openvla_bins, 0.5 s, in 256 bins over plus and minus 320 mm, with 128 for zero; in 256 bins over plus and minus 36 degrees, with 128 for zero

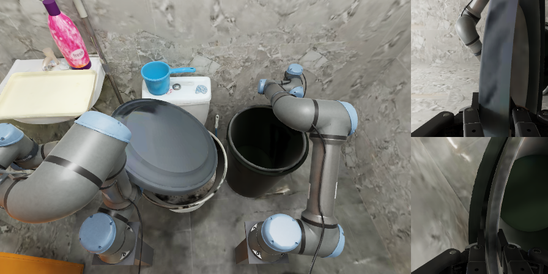R 451 -179 1401, -2 55 84, -42 75 -50, 15. L -331 10 806, 96 -22 17, -2 55 83, 28. Camera 1620, 2 -55 -84

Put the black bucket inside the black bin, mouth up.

128 125 124 128 128 127 0 128 128 128 128 128 128 1
